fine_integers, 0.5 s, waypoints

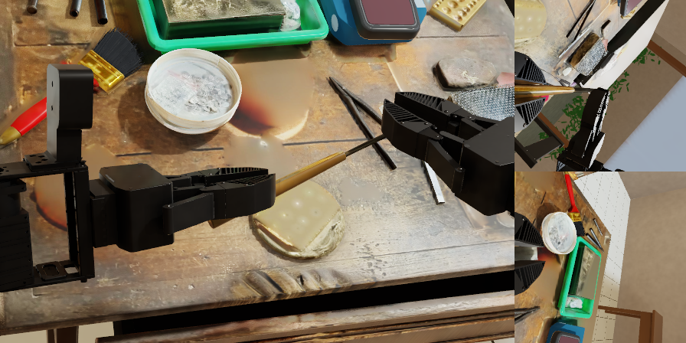R 651 -94 193, 57 73 -38, 78 -63 -4, 14. L 545 17 154, 53 -84 -8, -62 -46 64, 14. Camera 129 51 730, 60 -4 -80, 21 -96 20
65112,-9392,19262,-20506,-9422,-13474,1445,54542,1739,15362,17529,-2705,10745,1394

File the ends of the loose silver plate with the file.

65112,-9388,19270,-20492,-9421,-13484,831,56405,-661,15902,17459,-2761,10834,0
